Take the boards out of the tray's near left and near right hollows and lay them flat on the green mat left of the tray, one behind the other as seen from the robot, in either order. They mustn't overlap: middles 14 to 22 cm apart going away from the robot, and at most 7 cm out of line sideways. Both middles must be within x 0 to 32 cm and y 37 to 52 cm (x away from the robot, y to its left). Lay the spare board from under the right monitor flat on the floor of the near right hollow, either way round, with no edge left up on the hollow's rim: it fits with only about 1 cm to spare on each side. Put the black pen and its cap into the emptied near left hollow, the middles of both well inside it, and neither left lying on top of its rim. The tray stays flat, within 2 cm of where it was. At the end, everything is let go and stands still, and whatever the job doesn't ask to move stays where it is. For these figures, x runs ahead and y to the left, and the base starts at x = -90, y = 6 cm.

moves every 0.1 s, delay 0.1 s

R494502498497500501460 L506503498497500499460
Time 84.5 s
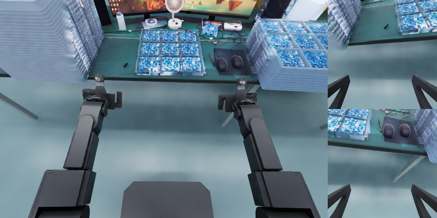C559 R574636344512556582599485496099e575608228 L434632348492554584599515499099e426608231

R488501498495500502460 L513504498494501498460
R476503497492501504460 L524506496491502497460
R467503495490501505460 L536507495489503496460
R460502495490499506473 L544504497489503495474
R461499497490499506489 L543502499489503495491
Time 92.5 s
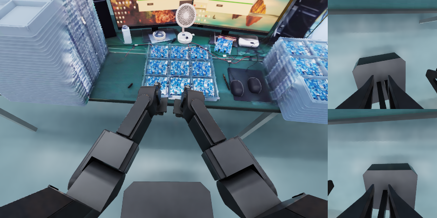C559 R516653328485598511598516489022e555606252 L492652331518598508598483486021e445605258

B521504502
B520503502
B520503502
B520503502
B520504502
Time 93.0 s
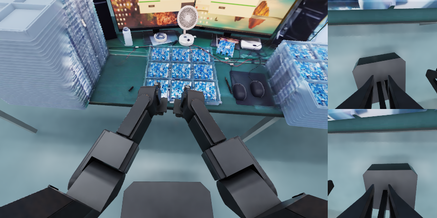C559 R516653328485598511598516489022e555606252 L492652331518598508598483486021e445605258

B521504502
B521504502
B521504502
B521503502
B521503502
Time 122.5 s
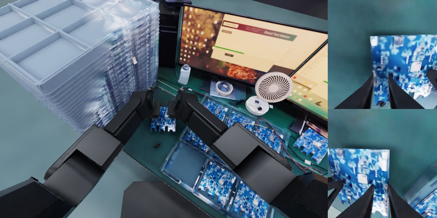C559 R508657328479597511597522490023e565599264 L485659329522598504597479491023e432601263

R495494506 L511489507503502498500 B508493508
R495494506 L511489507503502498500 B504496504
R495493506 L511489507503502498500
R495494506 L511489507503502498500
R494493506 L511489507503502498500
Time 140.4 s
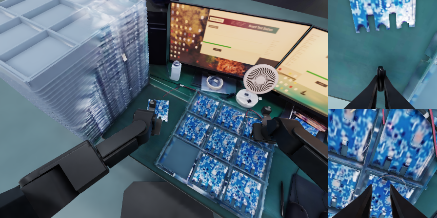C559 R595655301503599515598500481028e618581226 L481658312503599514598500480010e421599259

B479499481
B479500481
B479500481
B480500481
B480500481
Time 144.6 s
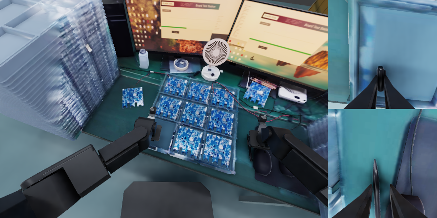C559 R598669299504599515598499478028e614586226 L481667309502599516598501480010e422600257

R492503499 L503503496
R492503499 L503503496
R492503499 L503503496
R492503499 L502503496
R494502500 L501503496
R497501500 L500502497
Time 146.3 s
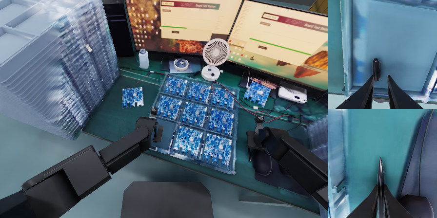C559 R596670298503599514598500479009e614586226 L484662306504599511598498480021e421600257

R500481501 L476477516504500501500
R501478502 L473481515504500501500
R503479502 L475486508503500501500
R503484500 L481489507
R502487499 L484490506e483489507
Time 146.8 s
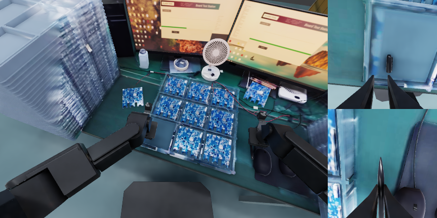C559 R595662300503599515598500480009e616584226 L476657309504599513598499479021e415597257

R503489497 L485492505e484488508
R503489498 L482492508503501503500
R504490497 L487491508
R503490498 L489491506
R503490497 L487492506
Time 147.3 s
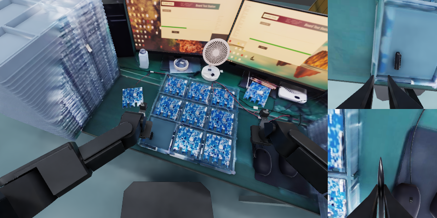C559 R595658300503599515598500479009e617583225 L472656308504599512598499480021e411595258

R503492498 L488493507
R503495497 L491494506e491492507
R503497497 L494494506e493493507
R503497497 L492492509502501502500
R503497497 L493493508
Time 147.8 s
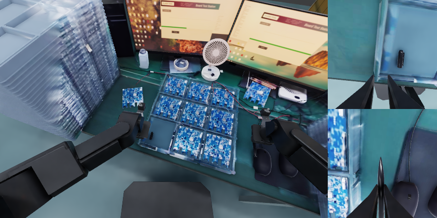C559 R595657300503599515598500480009e618582225 L470656308504599512598499480021e409593258

R503497497 L494493508503500501500
R502499497 L495495505
R501499499 L498498502
L499499502
hold
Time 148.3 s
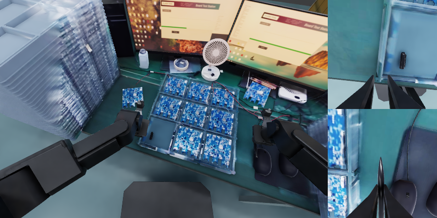C559 R596656299503599515598500480009e618582224 L469654309503599514598499480021e408593259

hold
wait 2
R489501501500499500492 L498500500
R478501503500497500492 L496500500
R465501507501494500492 L495499500
R453503508500493502492 L495499500
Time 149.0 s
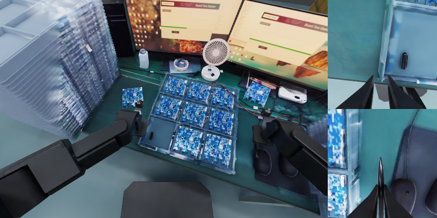C559 R592657298505599513598498482009e617583226 L468654310503599514598500480021e407592259

R453499513501493503492 L496499500
R457497514502493501492 L496500499
R458498512502493500492 L496500498e494495503
R453499512502492502492 L495501498e494494503
R467499510502495502492 L496499501
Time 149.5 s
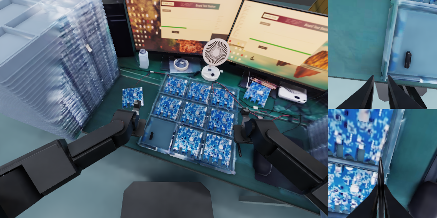C559 R573658301502599514600499493009e610589232 L465654310503599514598500480021e405591259

R469498511501496501492 L498499500
R466498511501494500492 L499500498
R453498514502493501492 L496500498
R468499509501495501492 L497500498
R470500508501495501492 L497501498
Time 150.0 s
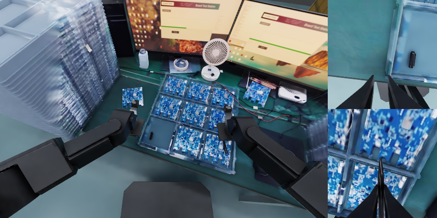C559 R558657305499599515600501500009e602594238 L463653310502599514598501480021e403589260

R469500510501495499492 L498501498
R458500512501493500492 L496501497e495496501
R467499510501495501492 L498501497e496496502
R472500509501496500492 L496499500
R469501510501495499492 L497499501
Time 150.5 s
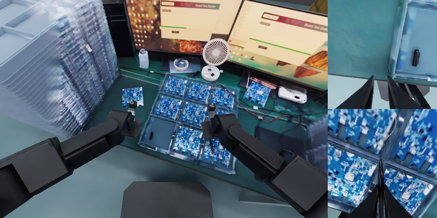C559 R546657307499599514600500508009e595597244 L461653310502599514598500480021e401588260

R457500512501493500492 L496500499
R468498509501495501492e483501521 L497500499
R472499509501496500492e485499521 L498500499
R472500511501494498492 L498500499
R462500513501493499492 L496500498
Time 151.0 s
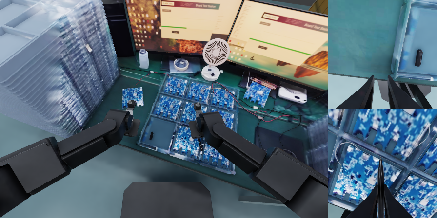C559 R532658309498599514599500515009e587598251 L460653310502599514598501480021e400587259

R468498509501496500492 L497500498
R471499508501496500492 L497501497
R469500510501494499492 L497501497
R461499513502493499492 L495500498
R468496510502495500492 L497500499
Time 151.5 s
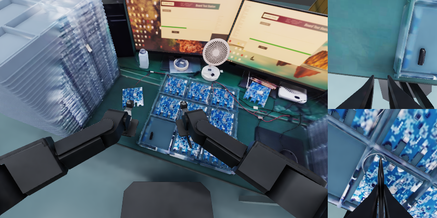C559 R517658312496599513597501524009e578599257 L458653310502599514598501479021e398586259

R471498508501495500492e480496520 L497500499
R470500510501494498492e477494523 L497500498
R462498513502493498492 L495500498
R468496510502495500492 L496501498
R471499508501496500492 L497502497
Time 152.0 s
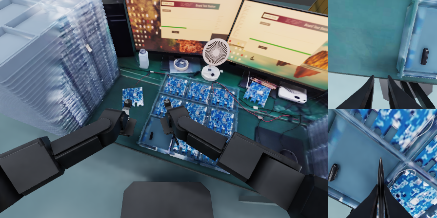C559 R501658314493599513595502531009e567599265 L456653310502599515598501479021e397585259

R473501510501495498492 L497502496
R469499511501495498492 L496502496
R473495509502496500492 L497502496
R485504507502497500492 L499503495
R491511506 L499503495
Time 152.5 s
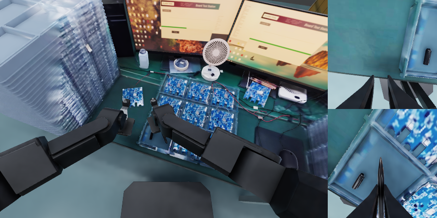C559 R492659316492599514593502537009e558598269 L455652310502599515598501479021e396585259

R493513504e488494510 L499503495
R489506503e489494510 L499503495
R493502507502497498492 L500503494
R495503508 L501503494
R496505506 L500503496
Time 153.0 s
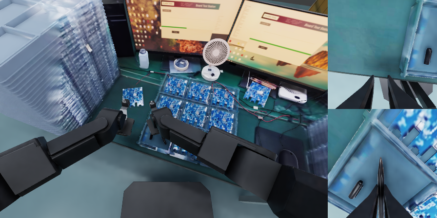C559 R491665317494599513593501537009e556597270 L454653309502599514598501479021e396585258

R495504504
R494503504
R494504503
R494502503
R494499502 L500500500
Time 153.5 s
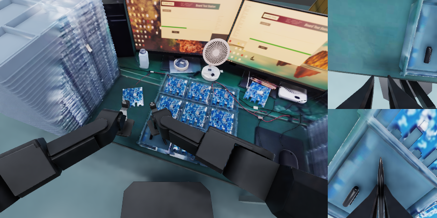C559 R491667317494599513593500537009e554597270 L454653309503599514598500480021e396585257

R494499502
R495499502
R494499502
R495499502
R496499502
R498499501
R498499501
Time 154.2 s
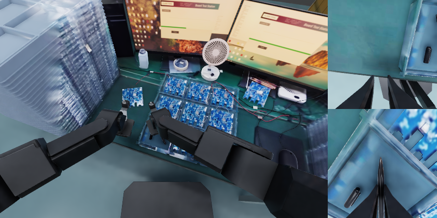C559 R490667317494599513593500538009e554597270 L454653309503599514598500480021e396585257

R498499501
hold
hold
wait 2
R500499501500500500514
R500498501500500500514
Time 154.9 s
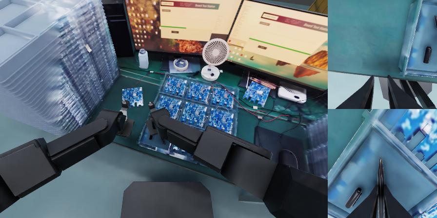C559 R490667317494599513592500538009e553597271 L454653309503599514598500480021e396585257

R500493501500500500512
R500488501
R500479502
R501472503
R509479507502502501500 L507500504500499499500
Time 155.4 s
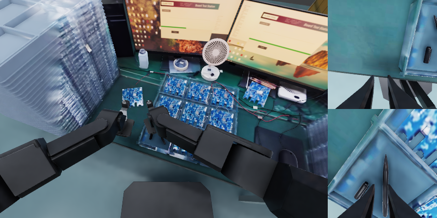C559 R488660317494599511592501538020e554596271 L454653309503599514598500480021e397585258

R514490508502505502500 L513500508499499499500
R523496508499510502500 L524500515499499497500
R527496509498513503500 L536498523499499496500
R520498506499508502500 L527498516499500497500
R520499505499508503500e516499499 L524499516500499497500
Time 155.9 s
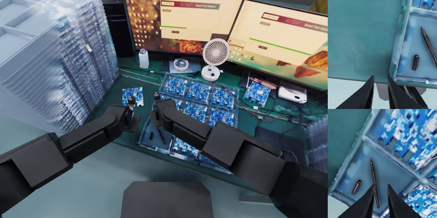C559 R495656322492599514596504527020e560596272 L464652315507599513598496481021e403587263

R523498505497511504500e518499497 L527502516498498497500
R527497508499510501500 L529501519498499497500
R526496508499512503500 L534497522499499496500
R523495507498512504500 L531499521499499497500
R525496507498511503500 L529500519499499497500
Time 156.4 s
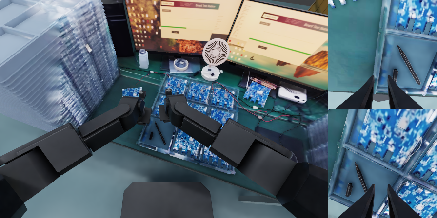C559 R504653326488598513599511509020e565595271 L476653322511599510598491484021e413589270

R523500503498509502500 L527499516499499497500
R519501501498508502500 L520499515499499498500
R516502499498507502500 L517499513499499498500
R515502498498506502500 L516499511
R514503497498505501500e511499498 L513499509
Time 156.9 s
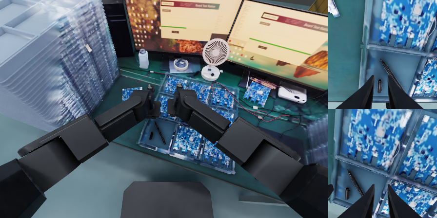C559 R510651329486598513599514497020e569595270 L484653327514599508598487486021e422590275

R513503498498504501500e510498499 L513498507500500498500
R513502500500502499500 L511498507
R510501500500503500500 L511498507
R509500500499503501500 L512498507500500499500
R511500501499504501500 L513498507
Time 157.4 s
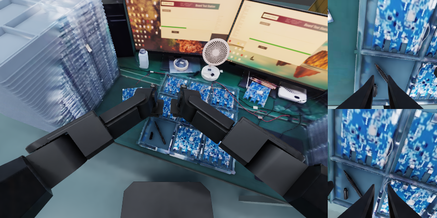C559 R512652328485598511598516493020e571595269 L488653329515599507598486486021e425590276

R511501501500503500500 L510498506
R509501499 L507498504
R507501499 L505497503
R506501499 L505497503e501496506
R507502499 L505497503e501496506
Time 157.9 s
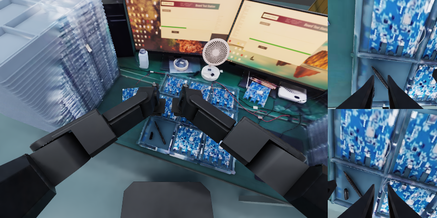C559 R514652329485598511598516491020e571595269 L490653330517598507598484487021e426590277

R507502498 L502498503
R506500500 L501502499
R503501499 L501503497
R500501499 L502502497
R500501498 L502501498
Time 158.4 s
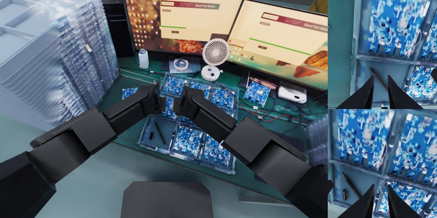C559 R515651329485598512598516490020e572595269 L490652331516598507598485486021e427589279

R500501498
R500501498
R500502499
hold
hold
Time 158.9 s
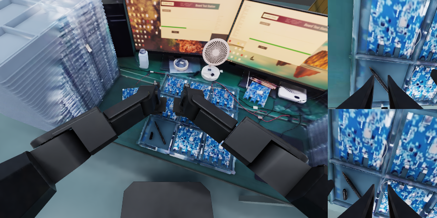C559 R515651329485598512598516490020e573595268 L490652331516598507598485486021e427589278

hold
B495496498
B491493495
B488489493
B486487491
B485486490
B485485490
B485485490
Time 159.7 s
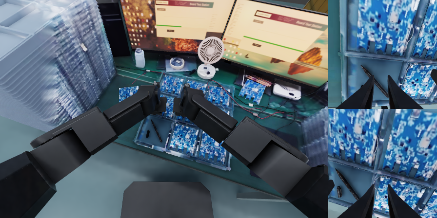C559 R515651329485598512598516490020e572595269 L490652331516598507598485486021e427589279

B485485491
B485485491
B485486490
B485486490
B485486490
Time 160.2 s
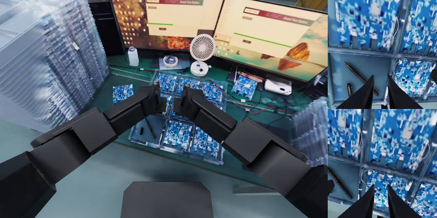C559 R515651329485598512598516490020e572595269 L490652331516598507598485486021e427589279

B485485491
B485485491
B485485491
B485485491
B485485490
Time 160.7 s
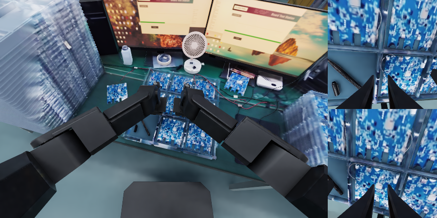C559 R515652329485598512598516490020e572595269 L490652331516598507598485486021e427589279

B485485490
B485485490
B485486490
B485486491
B485486491
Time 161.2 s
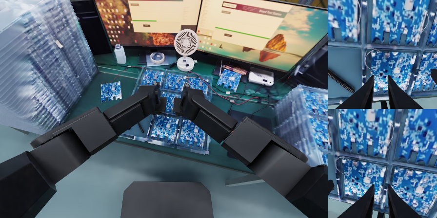C559 R515652329485598512598516490020e572595269 L490652331516598507598485486021e427589279

B485485491
B485485491
B484485490
B484485490
B484485490
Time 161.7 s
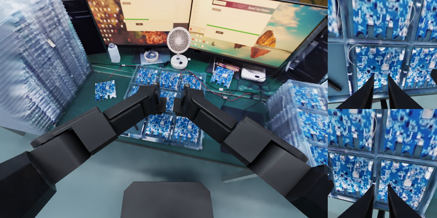C559 R515652329485598512598516490020e572595269 L490652331516598507598485486021e427589279

B485485490
B485485491
B485485491
B485485491
B485485491
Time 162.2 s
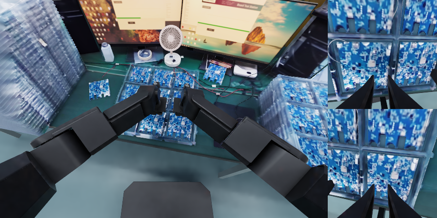C559 R515652329485598512598516490020e572595269 L490652331516598507598485486021e427589279

B485485490
B485485490
B485486490
B485486491
B485486491
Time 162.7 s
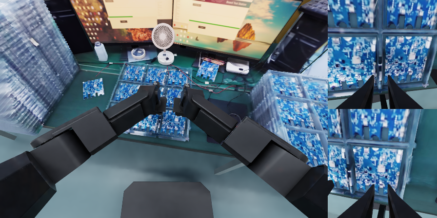C559 R515652329485598512598516490020e572595269 L490652331516598507598485486021e426589279

B489489494
B492492496
B495495498
hold
hold
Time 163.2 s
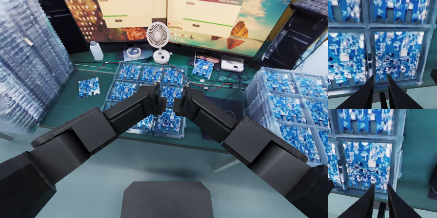C559 R515652329485598512598516490020e572595269 L490652331516598507598485486021e427589279

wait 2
R500509498 L502507500
R499517497500501500500 L505513500
R499516494 L504512499
R495514493 L504513498
R494512498 L501515498
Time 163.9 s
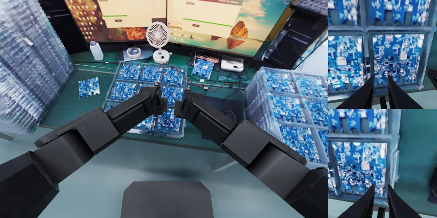C559 R516657328486598513598515489020e571596267 L492655333516598510598485485021e429589279

R496513497 L501516496
R497510496 L501512494
R496508496 L502511494
R495507498 L502511496
R495508497 L502512495
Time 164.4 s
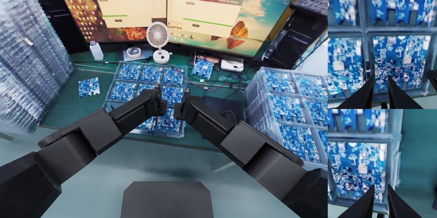C559 R516661329486598513598515489020e570597267 L492659333516598510598486485021e430590279

R496509497 L501512495
R496509497 L501513495
R496506497 L501509495
R496503497 L501506495
R495500498 L502503495
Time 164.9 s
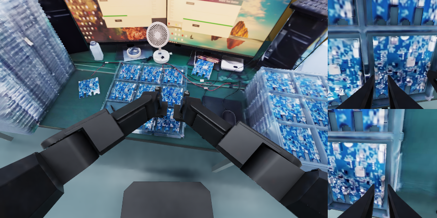C559 R517664328487598512598515489020e569597266 L491662333515598509598486485021e432591278

R495500498 L502503496
R495500498 L502503496
R495500498 L502503496
R495500498 L502503496
R496500498 L502503497
R498500499 L501502498
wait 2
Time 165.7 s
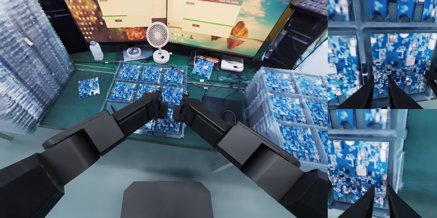C559 R516664328486598512598516489020e569597266 L492663331516598508598485486021e432591278

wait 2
R499499501 L499501500
R498499501 L498502500
R498499501 L498504500
R499499502 L498504501
R500501502 L498504501
R501502502 L500504500
R502503502 L499504500
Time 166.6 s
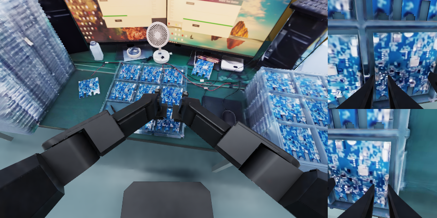C559 R515664328485598512598516489020e568598266 L491665331515598508598486486021e432591278

R503503502 L499503500
R503504501 L497503501
R503504501 L498502502
R503504500 L498503501
R502504500 L498503501
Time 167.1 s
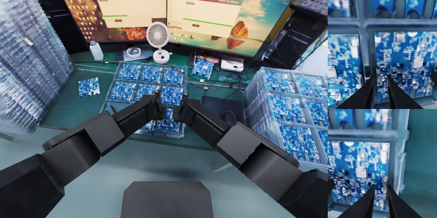C559 R515665328485598512598516489020e568598266 L491666331516598508598485485021e432591278

R501505500 L499504501
R500506499 L500505501
R500506499 L499506500
R501507499 L499506500
R502505499 L499505500
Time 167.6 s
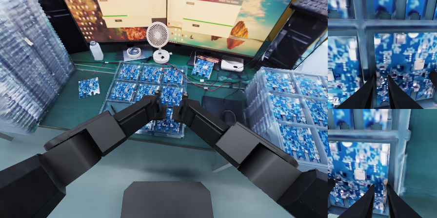C559 R515667328485598513598516489020e567598266 L491667332517598508598485485021e433591278

R502503499 L498504499
R502503498 L498504499
R501503498 L498504499
R501503498 L498504499
R501503498 L498504499
R501503498 L498504499
R501502499 L498504499
R501502498 L498504499
R501502499 L498504499
R501502499 L498504499
R501502499 L498504499
R501502499 L498504499
R501502499 L498504499
R501502499 L498503499
R499502499 L501503498
R496502499 L504502498
R494502499 L506502497499500499500
R494501499500499501500 L507501497
R492501498500499502500 L508501496499501497500
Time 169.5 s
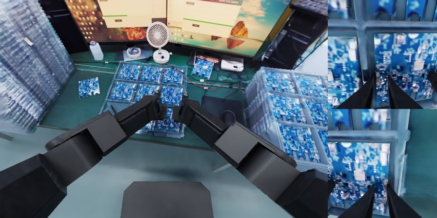C559 R515667329485598512598517488021e567598266 L491667332517598508598485487021e433592278

R492500498500499504500 L509501496499501496500
R492500497500499505500 L509501495499501495500
R492500497500499505500 L509501494499502495500
R491500496501499504500 L510501494499502496500
R490500496501498504500 L510500495500502496500
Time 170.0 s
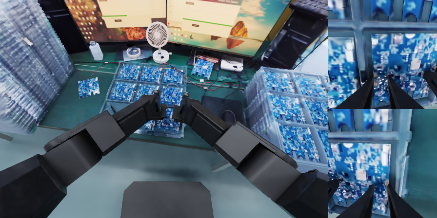C559 R514667329481597512597521487022e567598266 L492667332521598507597480487022e432592277

R490499495501498504500 L511500494500502495500
R490499495501498504500 L511500494500502496500
R490498495501498503500 L511500494500502497500
R490498495 L511499494500502497500
R490498495 L511499494500502497500
